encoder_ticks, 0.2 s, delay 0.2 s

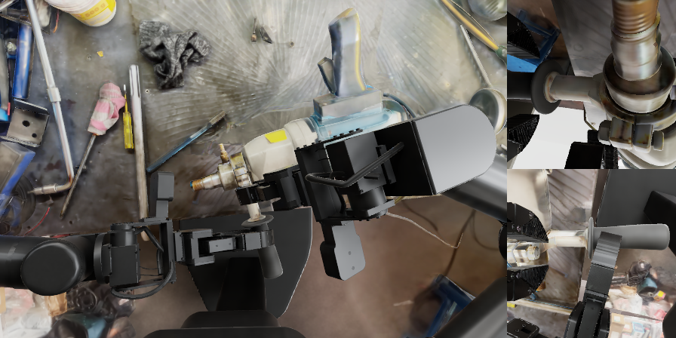R joints -61 -57 54 -131 -3 -37 78, 246 -47 107, -14 51 -85, -23 82 53, 27. L joints 91 116 56 -158 152 -10 19, 156 -59 51, -2 -86 -51, 15 -51 85, 67. Camera 303 -56 716, -3 1 -100, -3 -100 -1
1356,1398,2667,562,2016,1622,2938,27,3083,3369,2687,254,3781,1932,2259,67

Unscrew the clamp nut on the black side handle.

1362,1403,2671,560,2026,1625,2934,27,3090,3384,2689,256,3777,1917,2258,66
